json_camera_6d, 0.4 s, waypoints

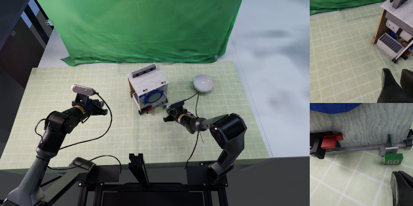R 79 47 1011, -45 -26 85, 87 -33 36, 0. L -232 0 743, 24 -25 94, 95 26 -18, 18. Camera 934, 0 -49 -87
{"right": {"position": [0.079, 0.047, 1.011], "rotation": [-0.189, -0.908, -0.374, 0.870, -0.331, 0.364], "gripper": 0.000}, "left": {"position": [-0.232, 0.000, 0.743], "rotation": [0.195, -0.933, -0.304, 0.950, 0.256, -0.176], "gripper": 0.018}}

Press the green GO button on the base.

{"right": {"position": [0.071, 0.037, 1.027], "rotation": [-0.194, -0.903, -0.384, 0.872, -0.338, 0.355], "gripper": 0.000}, "left": {"position": [-0.232, 0.000, 0.743], "rotation": [0.195, -0.933, -0.303, 0.950, 0.256, -0.176], "gripper": 0.017}}
